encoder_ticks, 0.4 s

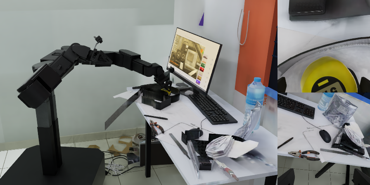R joints -101 75 62 -139 -72 -33 74, 359 -278 349, 92 10 -38, 26 -88 40, 66. L joints 82 -23 -89 67 80 77 -63, 628 253 52, 37 35 -86, 55 -83 -9, 84. Camera 660 -1700 725, -10 93 -34, 99 11 0
898,2903,2758,472,1229,1678,2890,66,2985,1789,1039,2805,2953,2929,1327,84

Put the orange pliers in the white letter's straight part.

962,2908,2809,601,1210,1950,2803,68,3040,1786,998,2841,2954,2958,1271,85
